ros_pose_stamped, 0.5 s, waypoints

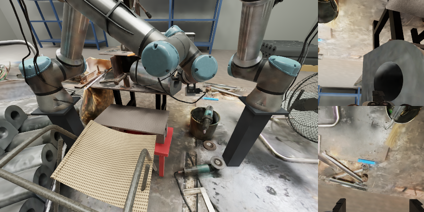R 379 -607 416, 48 0 -88, 0 100 0, 88. L 83 -120 113, 88 6 -47, -6 100 0, 1. Camera -560 -1 379, 82 0 -57, 0 -100 0
right_pose: {position: {x: 0.3790, y: -0.6068, z: 0.4162}, orientation: {x: -0.002, y: 0.969, z: 0.000, w: 0.246}}
right_gripper: {position: 0.0876}
left_pose: {position: {x: 0.0829, y: -0.1201, z: 0.1126}, orientation: {x: -0.025, y: 0.856, z: 0.017, w: 0.517}}
left_gripper: {position: 0.0005}

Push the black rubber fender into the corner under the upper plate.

left_pose: {position: {x: 0.0989, y: -0.0994, z: 0.1156}, orientation: {x: -0.028, y: 0.856, z: 0.012, w: 0.516}}
left_gripper: {position: 0.0002}
